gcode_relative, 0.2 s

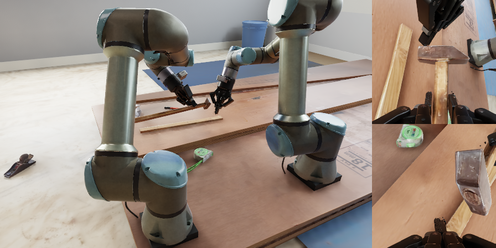R 473 -143 191, -23 45 -86, 83 55 7, 1. L 484 -18 242, -68 -42 -60, -66 0 75, 25. Camera -509 472 737, 80 -37 -47, -41 -91 0

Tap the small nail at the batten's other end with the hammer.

T1 G91 G1 X0.8 Y1.2 Z-4.4 A-9.2 B-6.9 C7.7 S0.0
T2 G91 G1 X28.2 Y9.3 Z-17.0 A0.5 B-14.7 C-1.2 S0.0
